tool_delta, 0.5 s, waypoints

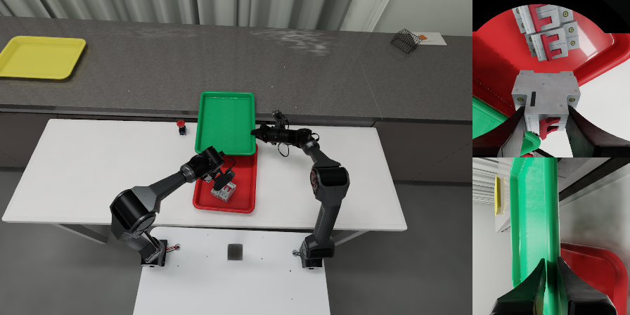R 98 882 609, -81 44 39, 48 88 -1, 11. L -89 859 426, -8 94 33, -75 16 -64, 43. Camera 1001, 2 87 48, 100 -2 0

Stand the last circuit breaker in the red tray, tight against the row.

R502501499500500501489 L493506507496492497457
